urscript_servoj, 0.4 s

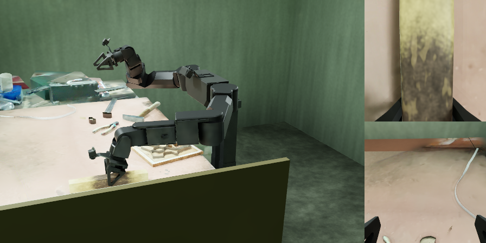R joints -76 52 41 -123 -43 -50 89, 576 -286 298, 93 -1 -37, -1 -100 0, 99. L joints 89 -57 -93 78 92 18 -66, 667 406 24, 34 -2 -94, -5 -100 0, 40. Torso joints 12. Base. Camera 877 1687 714, -34 -88 -34, -93 36 0
servoj([-1.3276, 0.9049, 0.7232, -2.1396, -0.7530, -0.8792, 1.5525]) # right
rq_move(2) # right
servoj([1.5536, -0.9941, -1.6278, 1.3577, 1.6048, 0.3172, -1.1463]) # left
rq_move(153) # left
set_torso([0.012])
set_base([0.000, 0.000, 0.0000])

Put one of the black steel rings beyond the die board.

servoj([-1.1099, 1.0716, 0.5693, -2.1238, -1.2495, -0.5740, 1.3588]) # right
rq_move(4) # right
servoj([1.5642, -0.9933, -1.6274, 1.3576, 1.6028, 0.3174, -1.1840]) # left
rq_move(82) # left
set_base([0.000, 0.000, 0.0038])
